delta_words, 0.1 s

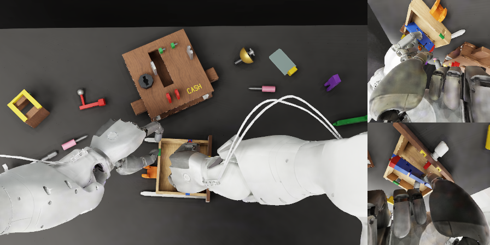R 11 986 112, -2 95 31, 99 4 -9, 8, tips -44 -84 190, -41 -98 189, -23 -75 100, -5 -78 94, 15 -85 83. L -59 924 164, 53 85 5, 11 -13 99, 15, tips -39 85 193, -38 107 192, -17 77 102, 2 78 96, 21 80 84. Camera 1026, 0 97 23, 100 0 0

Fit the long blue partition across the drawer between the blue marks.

R down 1 tipnear 2 close 8t500500500 L right 0 tipaway 0 open 2t500501500i500500500m500500500
